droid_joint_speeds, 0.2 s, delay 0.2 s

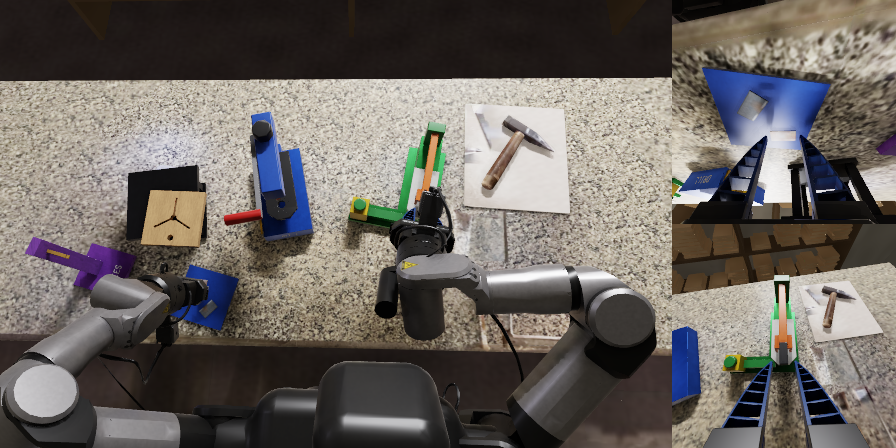R joints -111 -65 78 -132 -66 92 16, 433 -136 183, 71 -13 -69, -19 -98 -1, 31. L joints 3 139 -26 -128 -64 -21 79, 298 390 32, 25 -3 -97, 10 100 0, 46. Camera 147 1 1083, 28 5 -96, 2 -100 -4

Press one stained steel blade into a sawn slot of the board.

[0.00, 0.00, 0.00, 0.00, 0.00, 0.00, 0.00, 0.68, 0.07, 0.00, 0.03, 0.00, -0.03, 0.04, -0.03, 0.54]
